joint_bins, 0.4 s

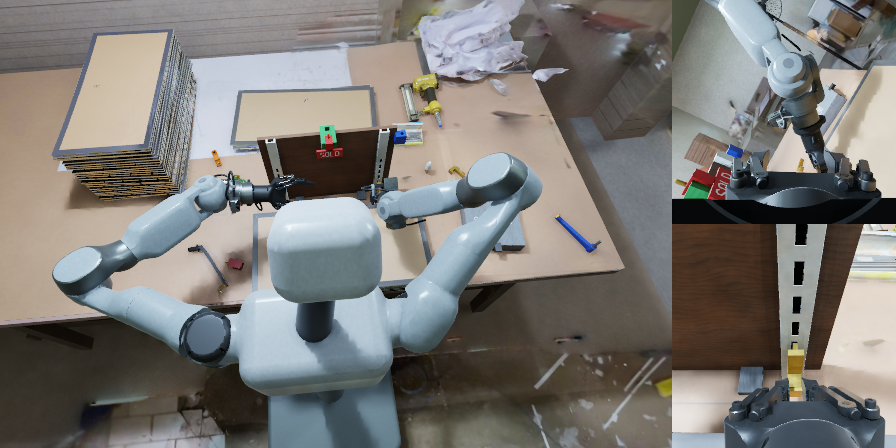R joints 68 52 -134 118 141 14 31, 547 -243 46, 66 1 -75, 3 -100 1, 16. L joints 149 28 -110 -108 -21 -34 21, 428 -11 262, 4 -98 -20, -47 16 -87, 65. Camera -193 -37 1215, 47 -3 -88, -9 -100 -1

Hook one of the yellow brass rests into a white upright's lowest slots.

126 130 130 123 130 125 126 0 128 128 128 128 128 128 128 185
